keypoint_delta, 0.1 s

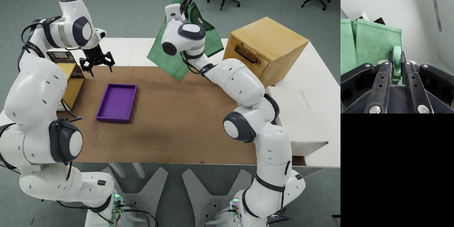R 75 436 976, 24 -13 96, 42 -88 -22, 12. L -345 641 680, 3 100 -3, 95 -2 31, 89. Camera 1008, -1 83 56, 100 1 0

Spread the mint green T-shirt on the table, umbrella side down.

R503492525505475496495496499
